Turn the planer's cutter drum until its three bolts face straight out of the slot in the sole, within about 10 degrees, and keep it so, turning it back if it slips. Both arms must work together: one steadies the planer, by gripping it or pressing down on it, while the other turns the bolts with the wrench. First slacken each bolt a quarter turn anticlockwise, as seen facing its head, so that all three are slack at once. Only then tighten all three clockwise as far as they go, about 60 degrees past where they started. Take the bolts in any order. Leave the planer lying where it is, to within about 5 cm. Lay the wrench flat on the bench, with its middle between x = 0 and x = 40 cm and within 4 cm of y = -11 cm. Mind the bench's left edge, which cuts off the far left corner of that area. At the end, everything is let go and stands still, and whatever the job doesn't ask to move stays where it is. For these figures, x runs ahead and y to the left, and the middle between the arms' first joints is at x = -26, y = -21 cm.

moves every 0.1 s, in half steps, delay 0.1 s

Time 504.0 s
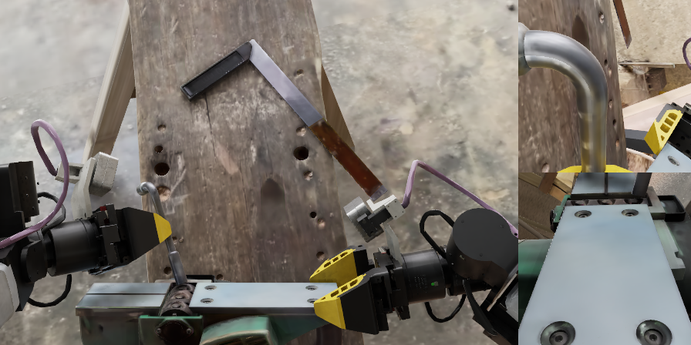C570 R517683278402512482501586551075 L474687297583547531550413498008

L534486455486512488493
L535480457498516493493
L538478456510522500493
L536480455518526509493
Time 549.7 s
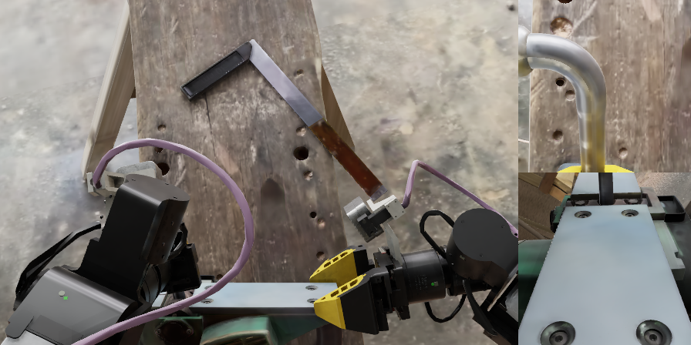C570 R517683278402512482501586551075 L475676291506588548598485516008

L509510488491522512493
L505510487490516508493
L505510487489512503493
L503510486489510503493
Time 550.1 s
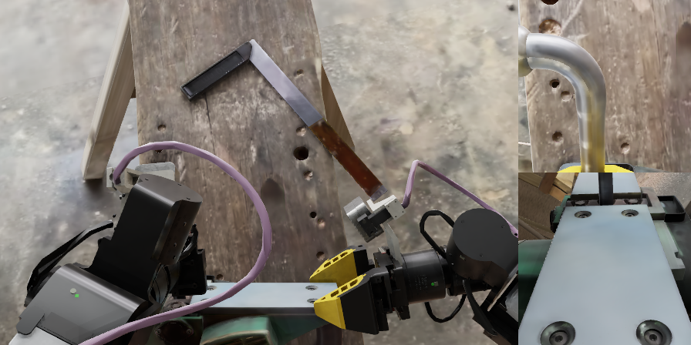C570 R517683278402512482501586551075 L477676291506588547599489508008

L503510486489508503493
L503512486489508503493
L501510486491506502493
L501510486491504502493
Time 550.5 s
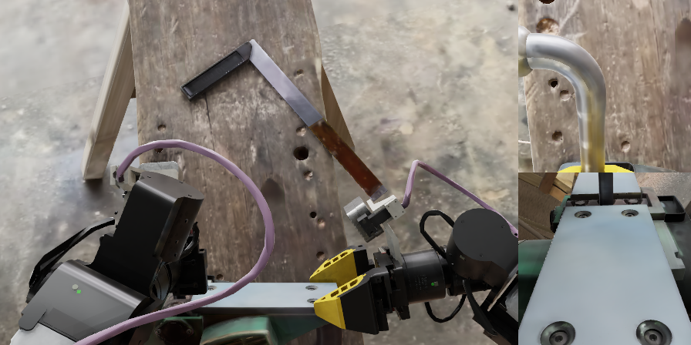C570 R517683278402512482501586551075 L477677291507588546599490506008

L499510487493502502493
L499508489494502501493
L499506489
L498506491
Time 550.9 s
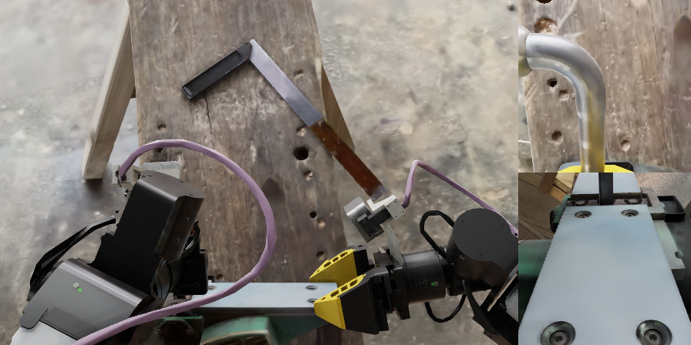C570 R517683278402512482501586551075 L477677291507589546599490504008

L499510487495508486493
L498512483494516474493
L502512482495524460493
L504512483499526454493
